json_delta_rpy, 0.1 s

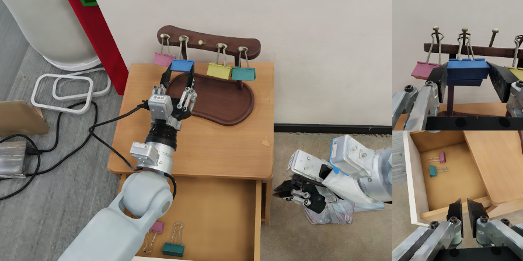R 577 -73 556, 17 62 -76, 96 -27 0, 9. L 858 127 597, 96 -21 18, -22 -97 8, 50. Camera 301 -27 1285, 49 14 -86, 5 -99 -13

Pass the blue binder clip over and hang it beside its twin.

{"right": {"grip": 0.08}, "left": {"position": {"x": -0.5, "y": 0.3, "z": 0.4}, "rotation": {"roll": -0.1, "pitch": -0.2, "yaw": 0.1}, "grip": 0.67}}
